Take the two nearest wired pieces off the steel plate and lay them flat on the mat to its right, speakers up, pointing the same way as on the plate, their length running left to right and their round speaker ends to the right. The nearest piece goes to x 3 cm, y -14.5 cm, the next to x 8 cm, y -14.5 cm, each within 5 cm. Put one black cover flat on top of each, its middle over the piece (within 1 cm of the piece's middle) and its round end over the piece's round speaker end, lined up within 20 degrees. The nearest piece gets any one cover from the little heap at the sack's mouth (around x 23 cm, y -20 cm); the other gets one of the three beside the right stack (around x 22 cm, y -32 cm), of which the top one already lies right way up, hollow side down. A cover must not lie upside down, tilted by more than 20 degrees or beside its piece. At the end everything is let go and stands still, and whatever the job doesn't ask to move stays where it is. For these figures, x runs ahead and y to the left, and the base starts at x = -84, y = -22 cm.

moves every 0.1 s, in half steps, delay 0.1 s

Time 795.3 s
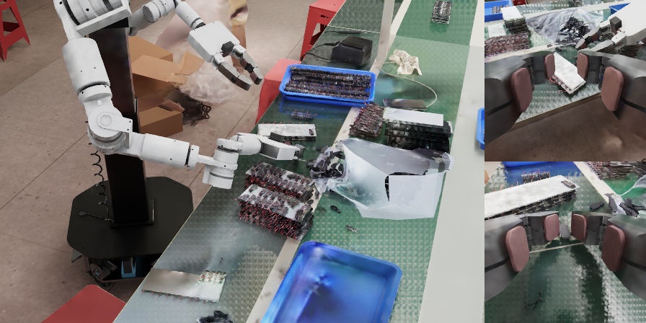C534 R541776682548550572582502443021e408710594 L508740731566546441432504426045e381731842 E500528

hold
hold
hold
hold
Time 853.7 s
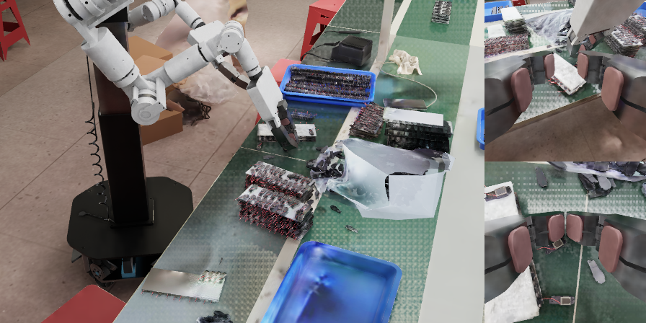C534 R541776684546588488472502404012e422719675 L508739730566546441432504427047e379726843 E500528

hold
hold
hold
hold
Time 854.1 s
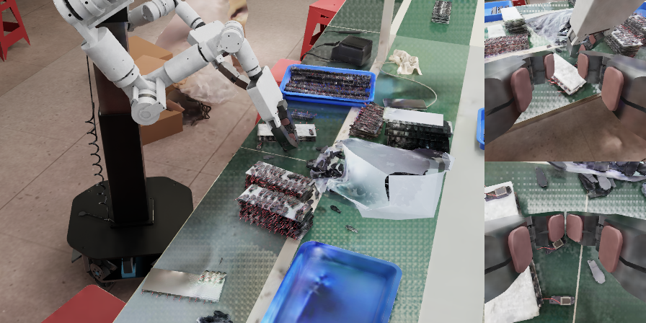C534 R541776684546588488472502404012e422719675 L508739730566546441432504427047e379726843 E500528

hold
hold
hold
hold
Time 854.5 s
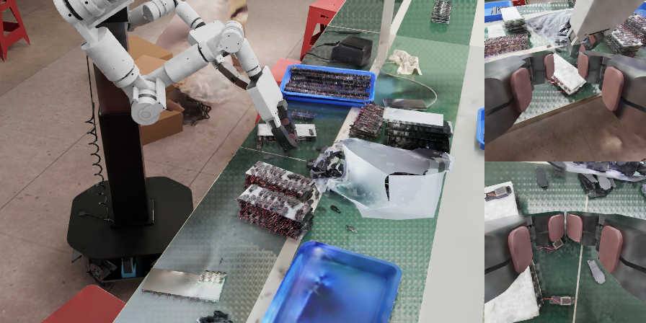C534 R541776684546588488472502404012e422719675 L508739730566546441432504427048e379726843 E500528

hold
hold
hold
hold
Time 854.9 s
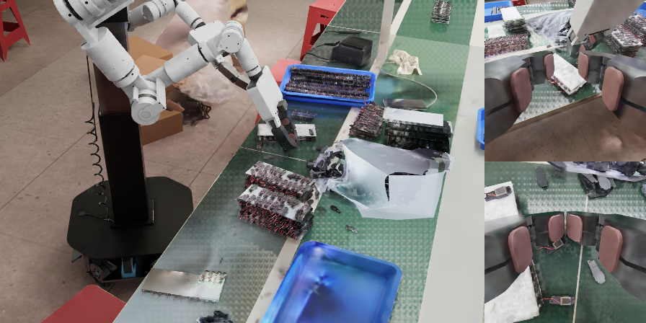C534 R541776684546588488472502404012e422719675 L508739730566546441432504427048e379726843 E500528

hold
hold
hold
hold
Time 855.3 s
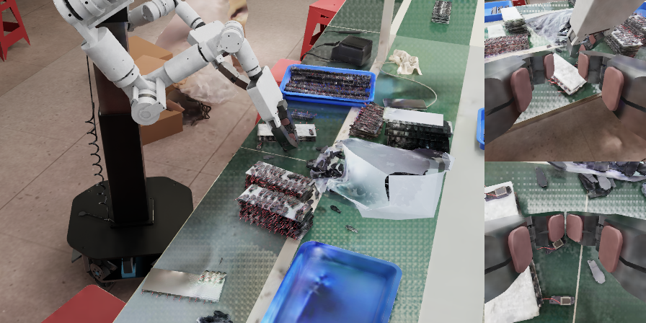C534 R541776684546588488472502404012e422719675 L508739730566546441432504427048e379726843 E500528

hold
hold
hold
hold
